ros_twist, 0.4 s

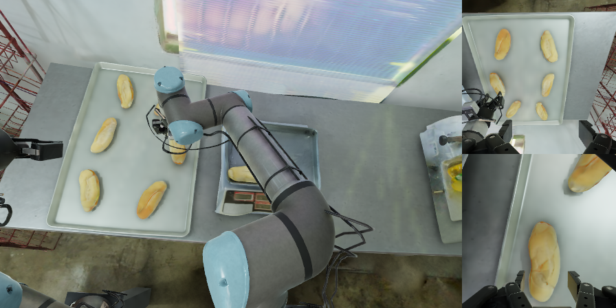R 596 135 92, 0 0 -100, -20 98 0, 61. L 376 362 432, 49 0 -87, 1 100 1, 88. Camera 165 26 972, 40 -9 -91, 6 -99 13

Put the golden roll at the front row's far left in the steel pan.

right_twist: {linear: {x: -0.010, y: 0.001, z: -0.047}, angular: {x: -0.01, y: 0.00, z: 0.02}}
right_gripper: {position: 0.077}
left_twist: {linear: {x: 0.000, y: 0.000, z: 0.000}, angular: {x: 0.00, y: 0.00, z: 0.00}}
left_gripper: {position: 0.088}
